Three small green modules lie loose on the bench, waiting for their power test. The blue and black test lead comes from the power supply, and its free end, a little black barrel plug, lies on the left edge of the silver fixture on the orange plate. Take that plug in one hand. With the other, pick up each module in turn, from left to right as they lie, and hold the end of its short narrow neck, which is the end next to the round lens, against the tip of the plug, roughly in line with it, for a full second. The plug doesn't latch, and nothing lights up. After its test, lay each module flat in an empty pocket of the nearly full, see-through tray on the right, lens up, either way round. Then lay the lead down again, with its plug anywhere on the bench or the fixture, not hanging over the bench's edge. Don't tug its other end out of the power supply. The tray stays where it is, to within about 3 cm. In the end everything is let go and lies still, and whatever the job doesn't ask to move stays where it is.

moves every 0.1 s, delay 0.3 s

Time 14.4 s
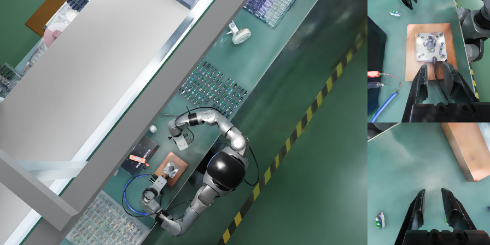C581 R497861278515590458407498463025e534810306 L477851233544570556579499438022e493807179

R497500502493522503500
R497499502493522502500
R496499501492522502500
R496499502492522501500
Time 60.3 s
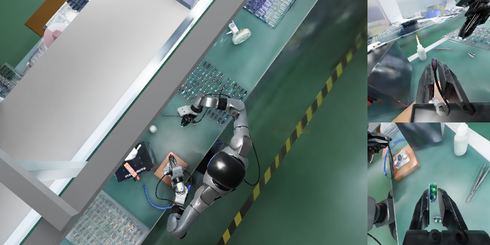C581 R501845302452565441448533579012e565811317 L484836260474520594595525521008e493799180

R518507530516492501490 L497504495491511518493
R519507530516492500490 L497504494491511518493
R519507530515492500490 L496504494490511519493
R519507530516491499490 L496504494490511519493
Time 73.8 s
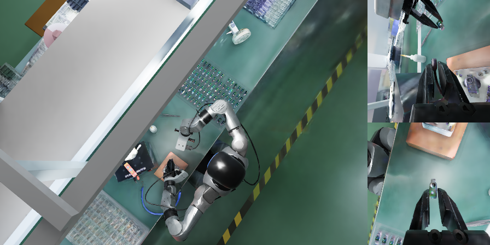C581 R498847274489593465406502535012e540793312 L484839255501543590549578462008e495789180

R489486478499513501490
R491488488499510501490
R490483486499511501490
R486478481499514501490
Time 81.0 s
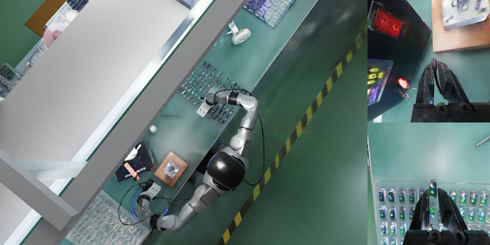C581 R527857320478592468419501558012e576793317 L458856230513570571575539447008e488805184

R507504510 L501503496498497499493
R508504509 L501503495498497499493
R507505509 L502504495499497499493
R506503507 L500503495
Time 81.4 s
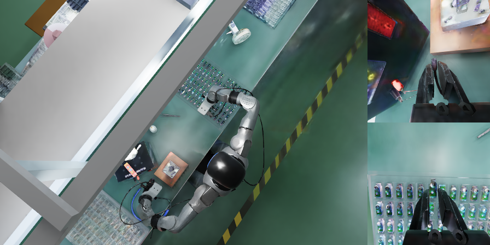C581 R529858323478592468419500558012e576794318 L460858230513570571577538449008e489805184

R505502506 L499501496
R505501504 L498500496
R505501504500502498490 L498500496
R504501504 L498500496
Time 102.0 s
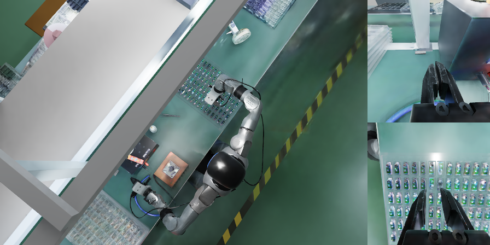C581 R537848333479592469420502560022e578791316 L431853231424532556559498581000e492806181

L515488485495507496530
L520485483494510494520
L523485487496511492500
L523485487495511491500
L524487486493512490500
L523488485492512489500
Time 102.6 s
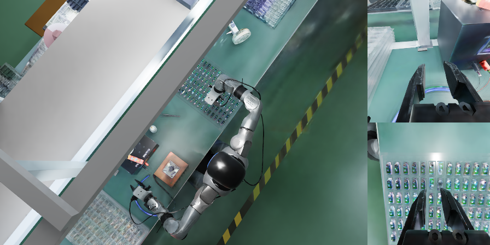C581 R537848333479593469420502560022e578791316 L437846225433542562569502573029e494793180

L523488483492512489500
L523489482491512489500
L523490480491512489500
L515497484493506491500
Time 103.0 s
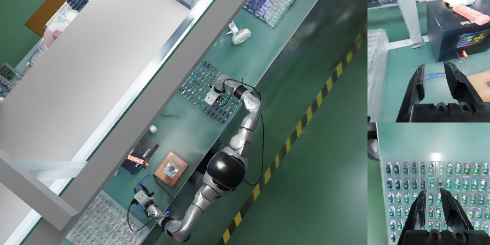C581 R537848333479593469420502560022e578791316 L444839221449553568580501559029e499782181

L510510482493501493500
L509522481492497491500
L503509490496498497500
L501505493498499498500
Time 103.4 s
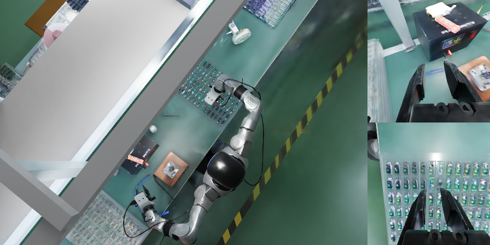C581 R537848333479593469420502560022e578791316 L449835219459559570586498551029e503778180

L500504493
L500504495
L500502498
hold
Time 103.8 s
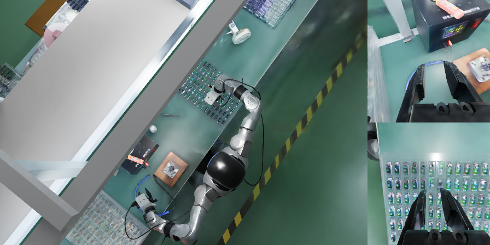C581 R537848333479593469420502560022e578791316 L449837217460561568585498552029e504778180

hold
hold
hold
hold
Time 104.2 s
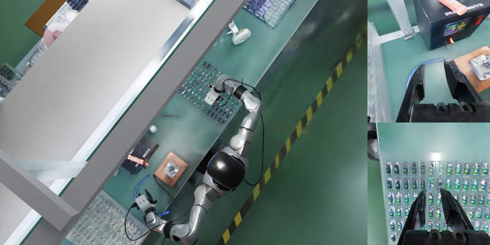C581 R537848333479593469420502560022e578791316 L449837216460562567585498553029e504779180

hold
hold
hold
hold
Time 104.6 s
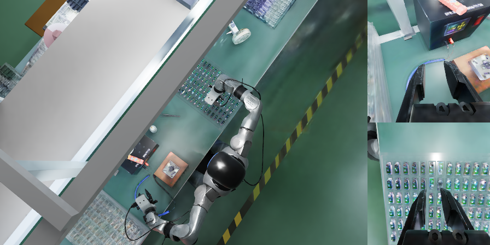C581 R537848333479593469420502560022e578791316 L449837216460562568585498552029e504779180

hold
hold
hold
hold
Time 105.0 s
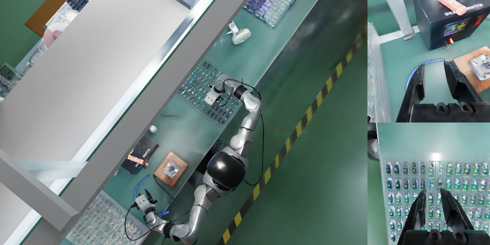C581 R537848333479593469420502560022e578791316 L449837216460562568585498552029e504779180

hold
hold
hold
hold
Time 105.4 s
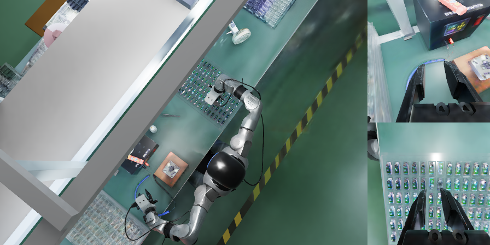C581 R537848333479593469420502560022e578791316 L449837216460562568585498552029e504779180

done
